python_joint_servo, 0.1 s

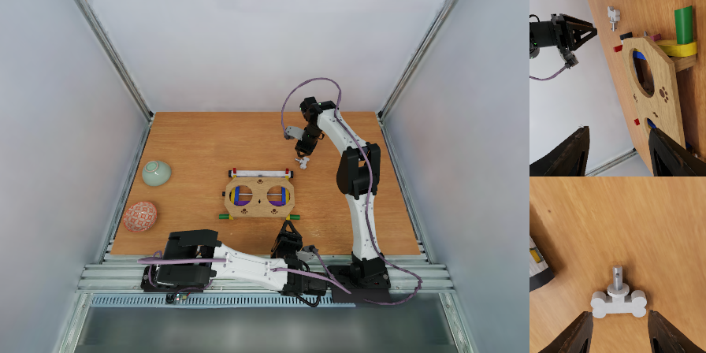R joints 16 138 127 -73 -7 -50, 471 -151 77, 7 15 -99, 91 -41 0, 38. L joints -95 115 77 -56 -70 12, 128 -63 139, 94 -7 -34, -30 29 -91, 42. Camera -107 4 858, 51 0 -86, 0 -100 0
right.servo_j([0.282, 2.405, 2.220, -1.273, -0.121, -0.869])
right.gripper.move(0.038)
left.servo_j([-1.655, 2.004, 1.347, -0.974, -1.226, 0.205])
left.gripper.move(0.042)

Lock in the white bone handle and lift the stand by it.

right.servo_j([0.290, 2.430, 2.187, -1.228, -0.118, -0.883])
right.gripper.move(0.037)
left.servo_j([-1.655, 2.004, 1.347, -0.974, -1.224, 0.205])
left.gripper.move(0.043)
